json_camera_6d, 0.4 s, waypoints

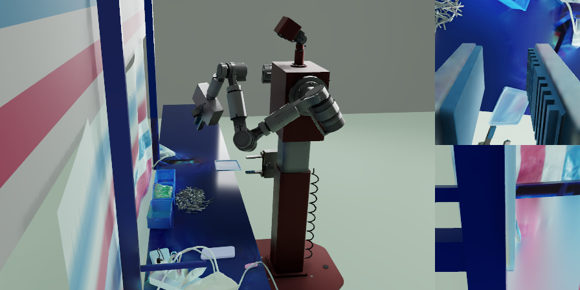R 160 103 2245, -99 5 -15, 0 -94 -33, 74. L -76 -83 1748, -31 60 74, -44 -78 45, 20. Camera 866, 0 -94 -34
{"right": {"position": [0.160, 0.103, 2.245], "rotation": [0.157, 0.328, -0.932, 0.003, -0.944, -0.331], "gripper": 0.074}, "left": {"position": [-0.076, -0.083, 1.748], "rotation": [-0.846, 0.185, -0.499, -0.436, -0.781, 0.448], "gripper": 0.020}}

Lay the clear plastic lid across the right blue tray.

{"right": {"position": [0.113, 0.104, 2.238], "rotation": [0.151, 0.329, -0.932, 0.010, -0.943, -0.332], "gripper": 0.073}, "left": {"position": [-0.076, -0.083, 1.748], "rotation": [-0.846, 0.185, -0.499, -0.435, -0.781, 0.448], "gripper": 0.020}}
